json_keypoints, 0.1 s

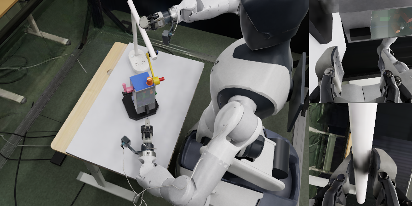R 523 -172 357, 76 62 -16, 5 20 98, 26. L 359 180 113, 38 -92 9, -8 6 99, 59. Camera 110 743 1244, 19 -51 -84, -94 -35 0
{"right": {"points": [431.1, -246.9, 376.7, 521.8, -176.7, 334.7, 524.0, -167.6, 379.3]}, "left": {"points": [313.7, 290.6, 102.5, 356.1, 182.5, 152.2, 362.7, 177.7, 73.7]}}

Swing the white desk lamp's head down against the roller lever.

{"right": {"points": [431.2, -247.5, 369.5, 523.0, -178.2, 330.0, 523.9, -168.8, 367.9]}, "left": {"points": [313.9, 290.6, 102.7, 356.3, 182.5, 152.8, 363.0, 177.7, 73.5]}}
